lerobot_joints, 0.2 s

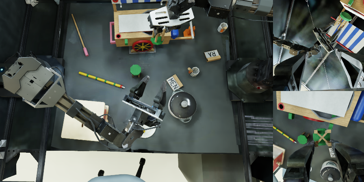R joints -18 4 3 -1 67 56, 129 -53 208, 11 25 -96, 31 -93 -21, 33. L joints -34 35 -6 89 98 31, -73 -27 244, 89 -45 5, 41 77 -49, 58. Camera -239 26 818, 22 1 -97, 2 -100 -1
{"right_j1.pos": -18.2, "right_j2.pos": 4.2, "right_j3.pos": 2.9, "right_j4.pos": -1.4, "right_j5.pos": 66.7, "right_j6.pos": 56.0, "right_grip.pos": 56, "left_j1.pos": -34.1, "left_j2.pos": 35.4, "left_j3.pos": -5.6, "left_j4.pos": 88.7, "left_j5.pos": 97.9, "left_j6.pos": 31.3, "left_grip.pos": 98}

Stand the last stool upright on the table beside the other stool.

{"right_j1.pos": -18.7, "right_j2.pos": 0.8, "right_j3.pos": 6.1, "right_j4.pos": 10.1, "right_j5.pos": 67.2, "right_j6.pos": 52.6, "right_grip.pos": 37, "left_j1.pos": -34.6, "left_j2.pos": 38.3, "left_j3.pos": -0.7, "left_j4.pos": 92.8, "left_j5.pos": 96.6, "left_j6.pos": 16.7, "left_grip.pos": 100}
